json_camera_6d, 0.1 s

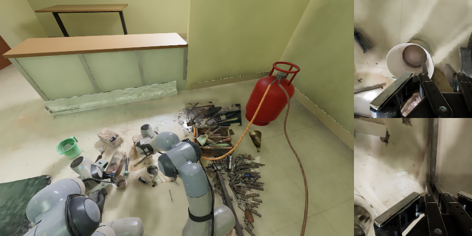R -225 305 1247, 0 70 71, -68 -52 51, 9. L -463 455 970, 16 67 73, -90 40 -16, 35. Camera 1115, -1 -71 -71
{"right": {"position": [-0.225, 0.305, 1.247], "rotation": [-0.730, 0.490, -0.476, -0.683, -0.519, 0.514], "gripper": 0.009}, "left": {"position": [-0.463, 0.455, 0.970], "rotation": [0.398, 0.630, -0.666, -0.903, 0.397, -0.164], "gripper": 0.035}}

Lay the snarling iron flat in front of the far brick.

{"right": {"position": [-0.223, 0.305, 1.245], "rotation": [-0.729, 0.491, -0.477, -0.684, -0.514, 0.517], "gripper": 0.000}, "left": {"position": [-0.455, 0.468, 0.986], "rotation": [0.406, 0.643, -0.649, -0.899, 0.410, -0.156], "gripper": 0.036}}
